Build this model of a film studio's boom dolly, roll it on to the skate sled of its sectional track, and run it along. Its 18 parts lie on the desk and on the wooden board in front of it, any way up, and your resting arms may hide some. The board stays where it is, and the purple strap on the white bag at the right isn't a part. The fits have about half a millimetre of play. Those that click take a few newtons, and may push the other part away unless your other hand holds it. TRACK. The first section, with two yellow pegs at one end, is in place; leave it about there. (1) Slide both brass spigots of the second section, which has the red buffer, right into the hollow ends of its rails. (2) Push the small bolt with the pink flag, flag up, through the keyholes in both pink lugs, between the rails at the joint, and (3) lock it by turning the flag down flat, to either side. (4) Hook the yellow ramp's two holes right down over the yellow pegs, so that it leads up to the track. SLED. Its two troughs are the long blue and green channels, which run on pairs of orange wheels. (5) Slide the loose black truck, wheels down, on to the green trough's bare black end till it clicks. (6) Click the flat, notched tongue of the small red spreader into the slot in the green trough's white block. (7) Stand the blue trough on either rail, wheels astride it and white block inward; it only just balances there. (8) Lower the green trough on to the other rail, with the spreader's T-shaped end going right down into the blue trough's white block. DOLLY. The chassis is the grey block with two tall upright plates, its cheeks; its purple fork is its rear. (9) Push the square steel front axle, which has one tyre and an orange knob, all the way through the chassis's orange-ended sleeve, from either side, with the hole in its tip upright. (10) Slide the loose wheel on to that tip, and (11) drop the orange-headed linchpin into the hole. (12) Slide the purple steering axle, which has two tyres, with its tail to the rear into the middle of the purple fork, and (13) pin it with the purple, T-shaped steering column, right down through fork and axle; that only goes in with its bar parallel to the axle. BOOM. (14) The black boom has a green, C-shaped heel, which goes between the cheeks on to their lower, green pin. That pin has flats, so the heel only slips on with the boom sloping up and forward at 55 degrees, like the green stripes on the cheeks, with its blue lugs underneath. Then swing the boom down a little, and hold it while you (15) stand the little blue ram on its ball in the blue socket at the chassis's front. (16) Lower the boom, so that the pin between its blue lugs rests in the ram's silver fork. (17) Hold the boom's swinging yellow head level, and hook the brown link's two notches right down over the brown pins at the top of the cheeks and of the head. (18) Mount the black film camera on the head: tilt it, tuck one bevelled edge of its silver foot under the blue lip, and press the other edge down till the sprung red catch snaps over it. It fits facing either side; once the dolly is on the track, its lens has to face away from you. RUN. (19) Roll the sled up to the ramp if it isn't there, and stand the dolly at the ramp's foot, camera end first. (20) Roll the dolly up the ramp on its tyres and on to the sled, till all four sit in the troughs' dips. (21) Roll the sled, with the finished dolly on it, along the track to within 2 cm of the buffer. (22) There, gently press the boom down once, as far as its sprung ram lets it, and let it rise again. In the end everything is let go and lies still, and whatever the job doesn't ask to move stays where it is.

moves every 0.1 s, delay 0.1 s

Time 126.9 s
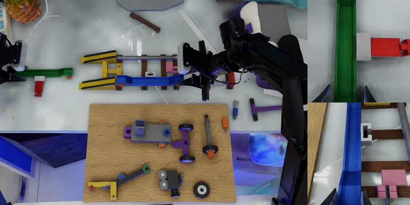C568 R517702346423564500499500600022 L411711355556583504499505400033

R499505500 L503500502501500499467
R500505500 L502498502501500499467
R500504500 L501497502501499499479
R500503499 L501498501500499499479
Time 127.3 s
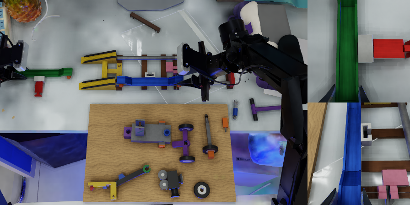C568 R517703346423564500499500600022 L412711355556583504499505400022

R500502499 L502498501501499499479
L502498502
L501498502
L501498501
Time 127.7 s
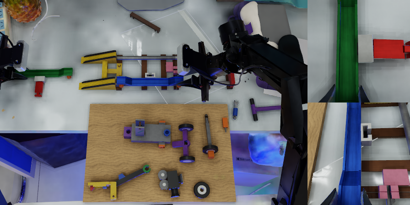C568 R517703346423564499499500600022 L412711355556582504500506400022

L501498501
L501498501
L501498501
hold
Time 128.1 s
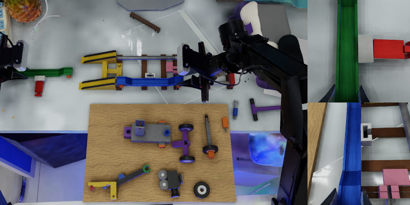C568 R517703346423564499499500600022 L412711356556582505500506400022

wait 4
L500497500
L500493500
L504484499
L507478499500501500490
